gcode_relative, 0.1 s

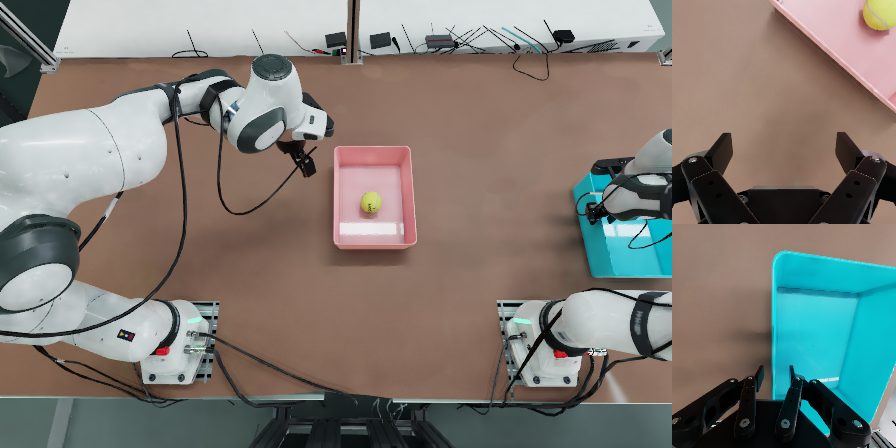R 290 -715 98, -15 -18 -97, 0 -98 19, 45. L 416 162 221, 0 0 -100, -79 -61 0, 88. Camera -31 41 1046, 31 2 -95, 0 -100 -2

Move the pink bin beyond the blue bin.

T1 G91 G1 X1.1 Y10.3 Z19.0 A0.3 B-0.4 C0.0 S44.1
